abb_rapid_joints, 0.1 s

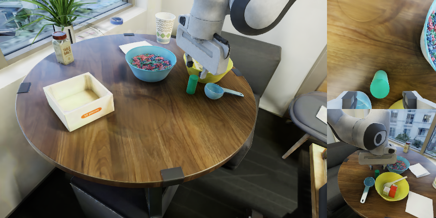R joints -37 34 36 -120 -33 143 7, 575 -5 89, -1 0 -100, 86 -50 0, 53. Camera 404 527 410, 33 -66 -67, -85 -51 9
MoveAbsJ [-37.0,33.6,36.0,-119.6,-33.1,143.0,6.9], vmax, fine, tool0;
g_MoveTo 53.1;

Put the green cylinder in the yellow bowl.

MoveAbsJ [-36.8,34.3,35.7,-119.4,-33.6,143.6,7.0], vmax, fine, tool0;
g_MoveTo 52.9;
